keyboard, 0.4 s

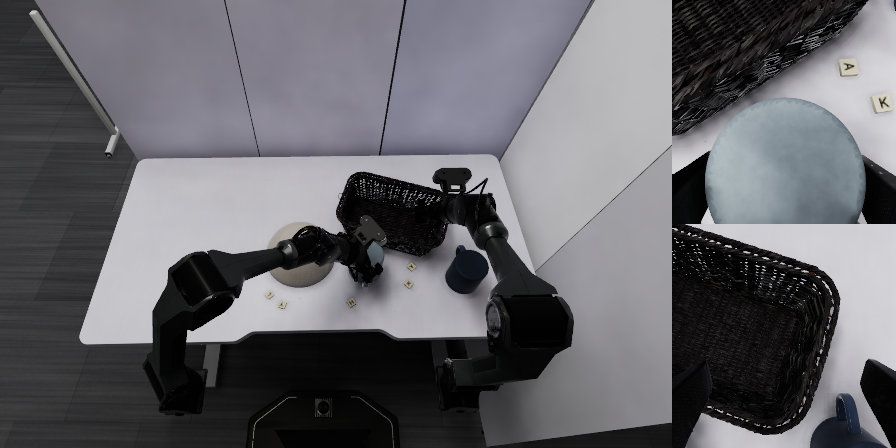R 261 771 522, -1 83 56, 100 0 2, 99. L 84 875 444, 44 84 33, 58 1 -81, 85. Camera 946, 0 85 53, 100 0 0

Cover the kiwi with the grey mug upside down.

R> a1 L> r1 x41
